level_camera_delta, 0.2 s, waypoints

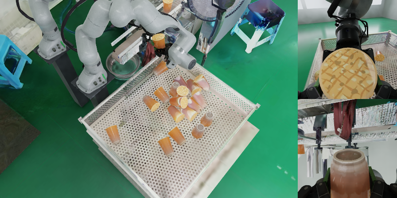R 75 1243 1068, -53 41 75, -82 -1 -58, 69. L 75 1198 1068, 57 18 -80, -82 0 -58, 88. Camera 1399, 0 88 47, 100 0 0

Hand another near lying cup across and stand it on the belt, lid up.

R500500500500500500459 L501499502499500500500
